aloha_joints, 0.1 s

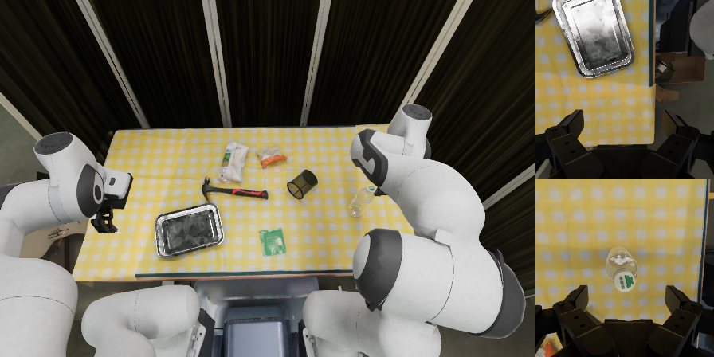R joints -6 -13 -12 -140 -4 127 31, 433 -395 253, 0 -1 -100, -100 3 0, 85. L joints 11 -48 16 -157 13 109 62, 266 396 312, 0 2 -100, -100 0 0, 85. Camera -105 -28 1111, 54 -1 -84, 2 -100 2
[0.186, -0.845, 0.272, -2.741, 0.228, 1.908, 1.078, 1.00, -0.100, -0.224, -0.211, -2.437, -0.063, 2.218, 0.544, 1.00]

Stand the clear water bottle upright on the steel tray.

[0.224, -0.841, 0.332, -2.725, 0.274, 1.902, 1.146, 1.00, -0.100, -0.207, -0.216, -2.432, -0.058, 2.233, 0.535, 1.00]
